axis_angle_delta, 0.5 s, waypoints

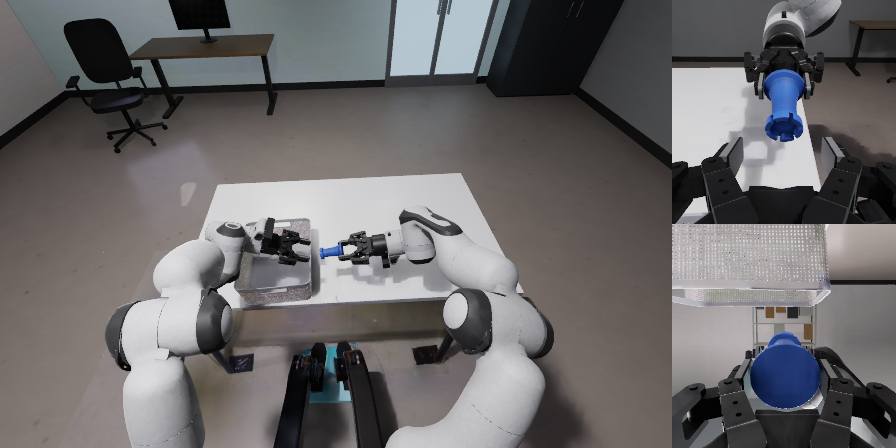R 651 -69 219, -1 98 -18, -100 -1 0, 54. L 652 57 223, 0 -94 -34, -100 0 0, 66. Camera -55 -58 1075, 70 1 -71, -2 -100 -3

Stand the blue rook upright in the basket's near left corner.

right position: 0.0 0.0 0.0; gripper: 1.4
left position: 0.0 -4.9 -1.5; rotation: -0.76 0.09 -0.64 0.1; gripper: 6.6
